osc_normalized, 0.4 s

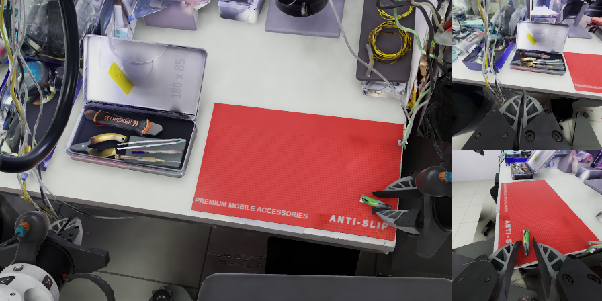R 353 -103 13, 25 72 -65, 95 -32 0, 27. L 295 327 75, 77 1 -64, 2 -100 0, 0. Camera 26 12 856, 43 12 -89, 7 -99 -10

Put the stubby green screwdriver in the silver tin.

[0.002, 0.003, -0.005, 0.000, 0.000, 0.000, 1.00, 0.000, 0.000, 0.000, 0.000, 0.000, 0.000, 1.00]
